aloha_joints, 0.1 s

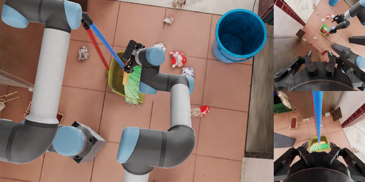R joints -148 -50 95 -145 -65 -71, 457 314 -596, -10 44 -89, 97 25 2, 85. L joints -151 -94 84 -79 -92 51, 339 580 -193, 0 -4 -100, -37 -93 3, 60. Camera 148 15 987, 13 11 -99, 63 -78 0
[-2.641, -1.635, 1.459, -1.381, -1.606, 0.885, 0.70, -2.587, -0.867, 1.660, -2.532, -1.130, -1.239, 1.00]

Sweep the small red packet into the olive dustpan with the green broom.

done
